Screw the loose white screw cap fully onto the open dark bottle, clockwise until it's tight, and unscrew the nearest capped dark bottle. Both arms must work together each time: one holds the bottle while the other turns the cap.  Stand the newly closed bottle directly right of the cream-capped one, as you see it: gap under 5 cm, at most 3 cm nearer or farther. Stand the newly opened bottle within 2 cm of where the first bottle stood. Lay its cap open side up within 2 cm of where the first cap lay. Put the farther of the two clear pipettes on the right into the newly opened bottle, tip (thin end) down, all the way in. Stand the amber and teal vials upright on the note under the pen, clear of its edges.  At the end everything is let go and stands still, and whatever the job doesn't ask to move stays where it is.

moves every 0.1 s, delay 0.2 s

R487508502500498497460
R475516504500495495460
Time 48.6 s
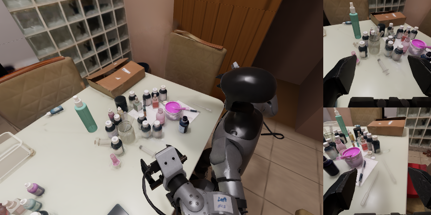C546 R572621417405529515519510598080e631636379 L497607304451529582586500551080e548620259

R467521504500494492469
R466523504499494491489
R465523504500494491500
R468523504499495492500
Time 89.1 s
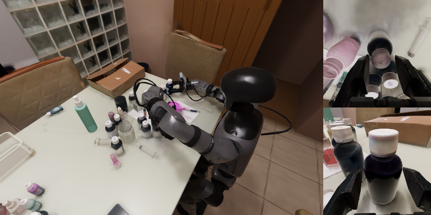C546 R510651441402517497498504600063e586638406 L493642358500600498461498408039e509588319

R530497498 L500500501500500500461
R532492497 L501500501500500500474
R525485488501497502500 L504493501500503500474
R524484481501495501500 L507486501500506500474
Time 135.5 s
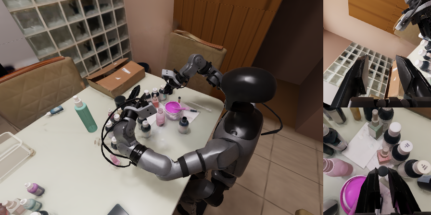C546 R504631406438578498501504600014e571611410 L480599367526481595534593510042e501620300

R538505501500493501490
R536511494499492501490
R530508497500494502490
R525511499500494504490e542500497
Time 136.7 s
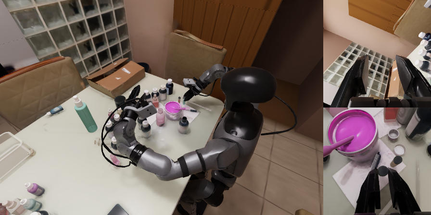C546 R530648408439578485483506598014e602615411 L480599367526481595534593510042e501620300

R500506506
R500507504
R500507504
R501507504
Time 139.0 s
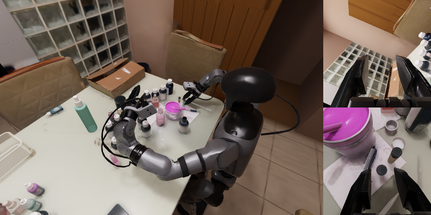C546 R530654409438578486483504599035e604618410 L480599367526481595534593510042e501620300

hold
R502489500
R504479500
R508474501499500501500
R509475501498500502500
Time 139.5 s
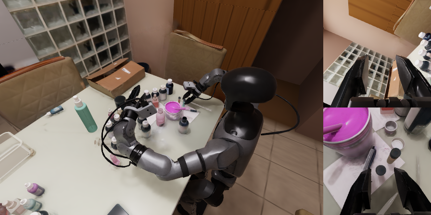C546 R531652410439578487484503599035e604617410 L480599367526481595534593510042e501620300

R512483504497500504500
R512488507496500506500
R513495515496501508500
R512495523498502511500
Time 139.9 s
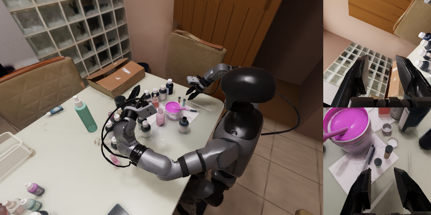C546 R537647411439578485485508599035e609611408 L480599367526481595534593510042e501620300

R516498530501503512500
R519499531503503513500
R520500530505504511500
R512497520505502507500
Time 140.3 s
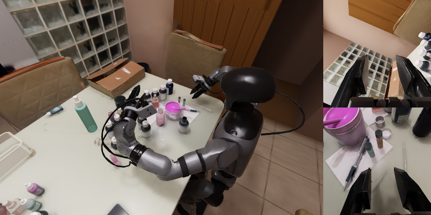C546 R544649419430570484489511599035e616613404 L480599367526481595534593510042e501620300

R511498516504502505500
R512501513503501504500
R515504513502503504500
R513503511502502503500
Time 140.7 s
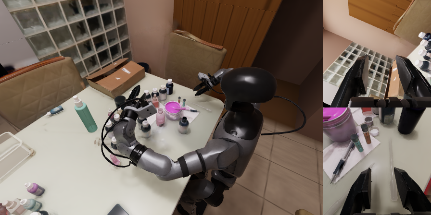C546 R549649426425565489492507599035e620618401 L480599367526481595534593510042e501620300

R511502509502501503500
R509501507
R508502506501501501500
R507502505
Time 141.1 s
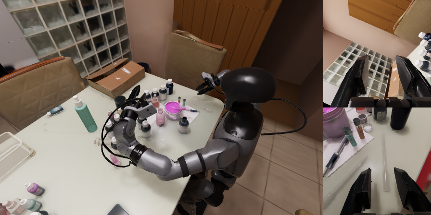C546 R553650429422562492494505600035e622620399 L480599367526481595534593510042e501620300

R508502505500502501500
R508502505
R506502503501501501500
R504501502
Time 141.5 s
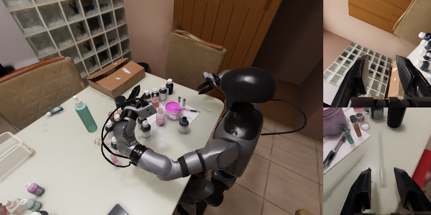C546 R555651431422562493495505600035e623621399 L480599367526481595534593510042e501620300

R502501500
hold
hold
hold
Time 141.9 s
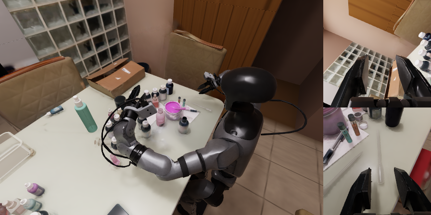C546 R555651431421561494496504600035e623621398 L480599367526481595534593510042e501620300

R497508499
R492514499
R490517499
R494515499
R496513499
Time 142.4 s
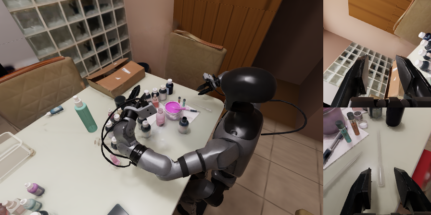C546 R553654431421561494495504600035e622623399 L480599367526481595534593510042e501620300

R496511499
R495510500
R496509500
R496509499
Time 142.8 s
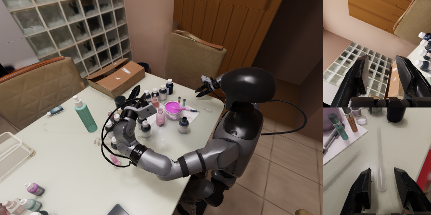C546 R552658431421561494495504600035e621625399 L480599367526481595534593510042e501620300

R496509499
R496508499
R498505500
R499502499
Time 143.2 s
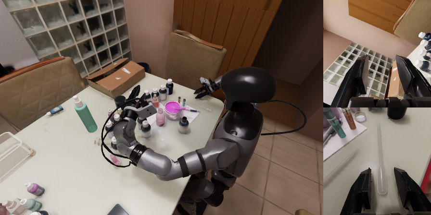C546 R551661431421561494495504600035e620627400 L480599367526481595534593510042e501620300

hold
hold
hold
hold
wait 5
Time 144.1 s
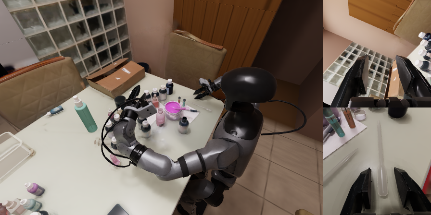C546 R550661431421561494495504600035e620627400 L480599367526481595534593510042e501620300

R500500500500501500464
R500499500500501500464
R499486499499500500478
R499474499499500500489
R495469497504495502489
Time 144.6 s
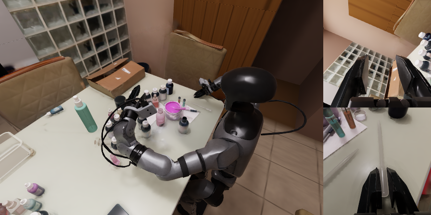C546 R550661431422562494495504600011e620627400 L480599367526481595534593510042e501620300

R490471494510490504489
R487475493514486505490
R487477493517484504490
R487478493517484503490
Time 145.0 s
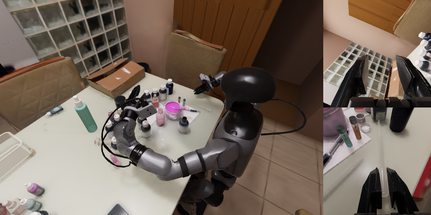C546 R548651429421560492486495599011e620622401 L480599367526481595534593510042e501620300

R487478492517484504490
R487478492517484504490
R488479491517483504490
R488480490517483504490
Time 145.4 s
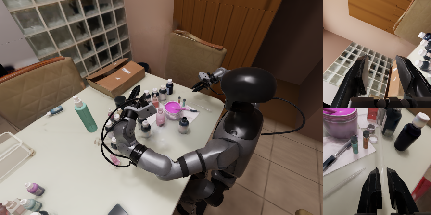C546 R544644425420559488468477592011e618620402 L480599367526481595534593510042e501620300

R489482489516483504490
R490482489515484505490
R490482489515484505490
R491482489515484505490
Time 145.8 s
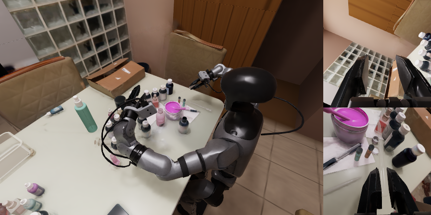C546 R540637421420557482453458577011e616619404 L480599367526481595534593510042e501620300

R491482488516483505490
R492483488515483505490
R492484488515484506490
R493485487515484506490
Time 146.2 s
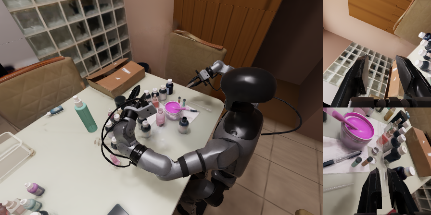C546 R537631416421556476442442557011e613618406 L480599367526481595534593510042e501620300

R493486486515484505490
R493486486515484505490
R494488486515485504490
R495489485515485504490
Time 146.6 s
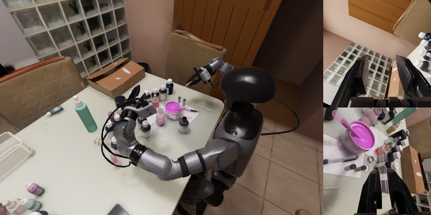C546 R535626410422555470437429533011e609618408 L480599367526481595534593510042e501620300

R496489484516485503490
R496489484516485504490
R496490484516486503490
R496490484516486504490
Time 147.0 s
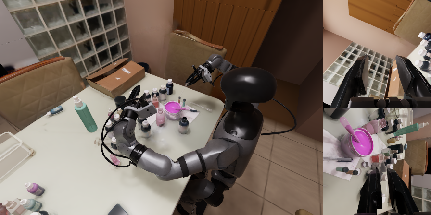C546 R534621405425557467438422507011e605616410 L480599367526481595534593510042e501620300

R496490484516486503490
R496489484516485504490
R496489484516485503490
R496490484516486503490
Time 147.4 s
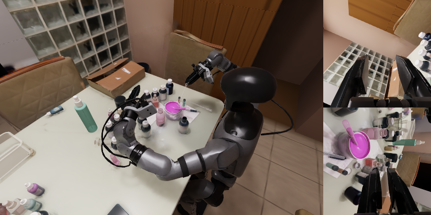C546 R532617399428560466443420480011e601615411 L480599367526481595534593510042e501620300

R496491485516487503490
R496491485516487503490e488485502
R496491484517486503490e488483501
R497492484517486502490
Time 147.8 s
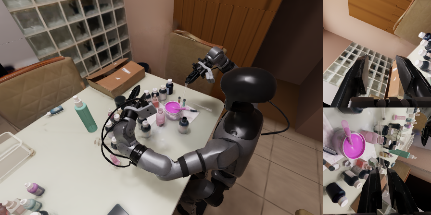C546 R531613394430563467453424454011e595612413 L480599367526481595534593510042e501620300

R497493483515486502490
R498494483516486502490
R498494483516487502490e487484498
R498495482517487502490e489482497
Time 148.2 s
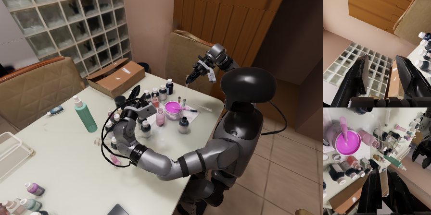C546 R531609388433567469466435432011e590606413 L480599367526481595534593510042e501620300

R499497483517487501490
R499499482516486501490
R499499482516486501490
R499499481517486501490e488483494
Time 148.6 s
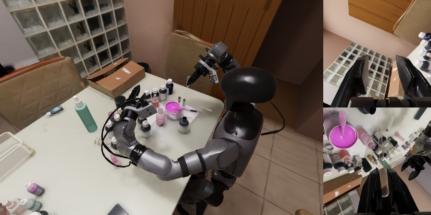C546 R531606383435571473482450415011e585601412 L480599367526481595534593510042e501620300

R499499481517486501490e489481493
R500502482517487501490
R499505483516487500490
R498504489511492500490
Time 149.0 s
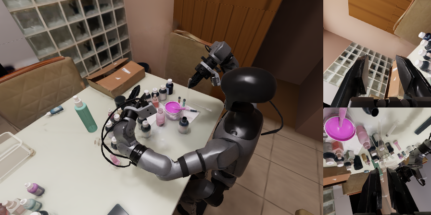C546 R531605376437574477499469405011e581596410 L480599367526481595534593510042e501620300

R498503491510492500490
R498502491510493500490e498485493
R499502489511492501490e498482492
R498503495507496499490
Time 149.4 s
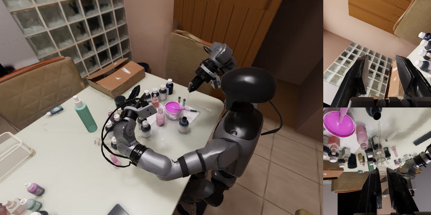C546 R531605372438576480511483402011e578593408 L480599367526481595534593510042e501620300

R497506496505496498490
R497503494506495499490
R498501493507495500490e499488493
R498501493508495501490e501486492
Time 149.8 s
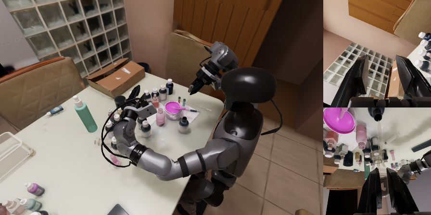C546 R531606370439577482518492402011e577588406 L480599367526481595534593510042e501620300

R498502495506496500490
R497504498503498499490
R497502499
R497501500
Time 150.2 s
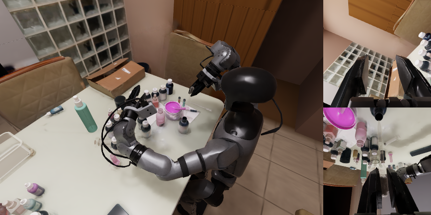C546 R531606369439578485523500403011e577585404 L480599367526481595534593510042e501620300

R497500500
R498500500
R498500500
R498500500
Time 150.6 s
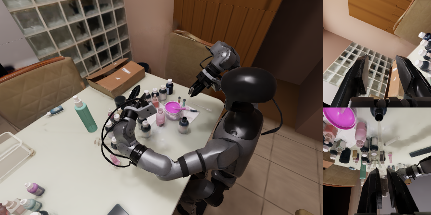C546 R531606369439578485524500403011e577585404 L480599367526481595534593510042e501620300

hold
hold
hold
hold
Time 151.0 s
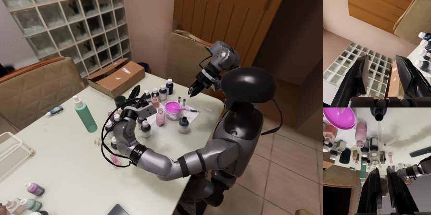C546 R531606369439578485523500403011e576585404 L480599367526481595534593510042e501620300

hold
R497505499
R494511497
R494522497
R496528497
R498534498e502515509
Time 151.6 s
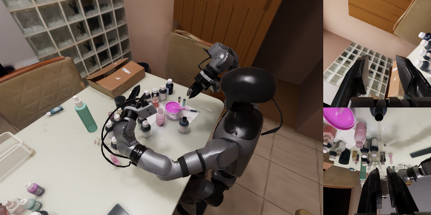C546 R529610368440578485523499403011e575587405 L480599367526481595534593510042e501620300

R498533498e501516508
R498530499
R498525498
R498519498
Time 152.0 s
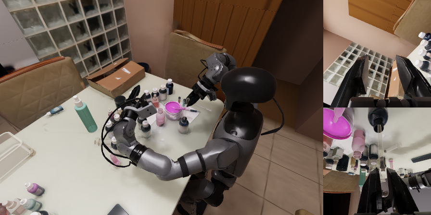C546 R529622368440579485523499403011e575593408 L480599367526481595534593510042e501620300

R498515498
R499512499
R499509499
R499508499
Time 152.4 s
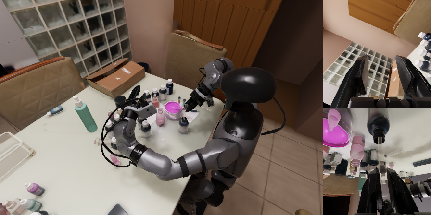C546 R528628367440579485523500403011e574597409 L480599367526481595534593510042e501620300

R499507499
R500507499
R500508499
R500506499
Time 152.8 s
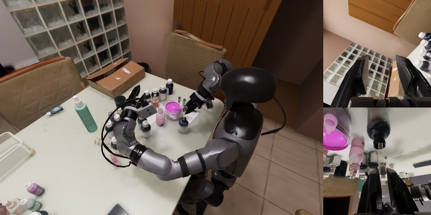C546 R528631367439578485523500403011e574599410 L480599367526481595534593510042e501620300

R500503499
hold
hold
hold
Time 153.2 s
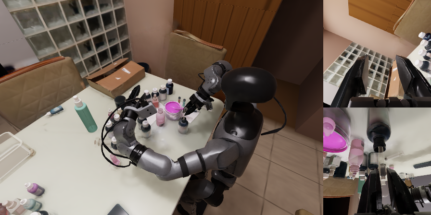C546 R528633367439578485523500403011e574600410 L480599367526481595534593510042e501620300

R500500500500500500529
R500500500500500500529
R500500500500500500523
hold
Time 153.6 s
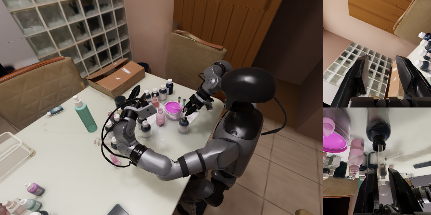C546 R528633367439578485523500403035e574600410 L480599367526481595534593510042e501620300

hold
hold
hold
R508489502
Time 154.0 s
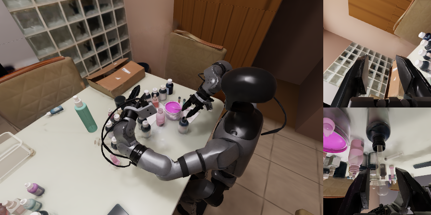C546 R528633367439578485523500403039e575599410 L480599367526481595534593510042e501620300

R516478504
R527467505
R532463505
R524476503
R513490499499498497500
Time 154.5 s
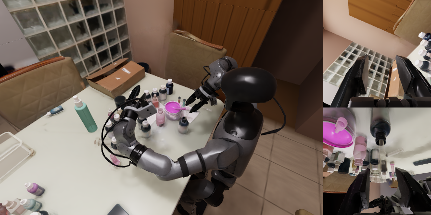C546 R534623370437577487522502402039e580595410 L480599367526481595534593510042e501620300

R505500497499498497500
R502500499
R502501499
hold
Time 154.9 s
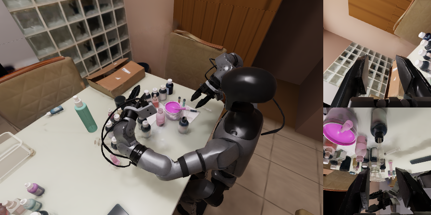C546 R537620370438577486523501403039e584592409 L480599367526481595534593510042e501620300

hold
hold
hold
hold
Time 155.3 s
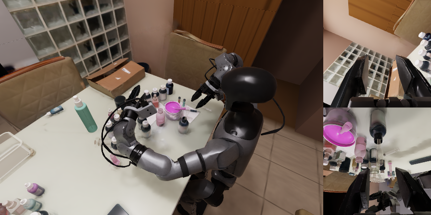C546 R538620369439578485524500403039e584592409 L480599367526481595534593510042e501620300

hold
hold
hold
hold
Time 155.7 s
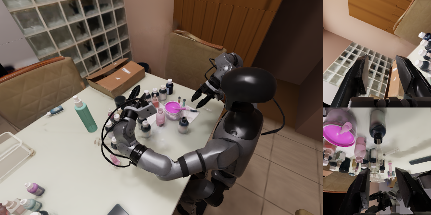C546 R538620369439578485524500403039e584592409 L480599367526481595534593510042e501620300

hold
hold
hold
hold
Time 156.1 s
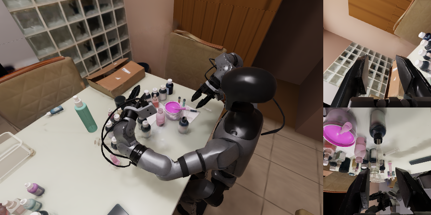C546 R538620369439578485524500403039e584592409 L480599367526481595534593510042e501620300

hold
hold
hold
hold
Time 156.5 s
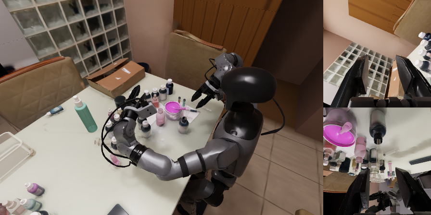C546 R538620369439578485524500403039e584592409 L480599367526481595534593510042e501620300

done
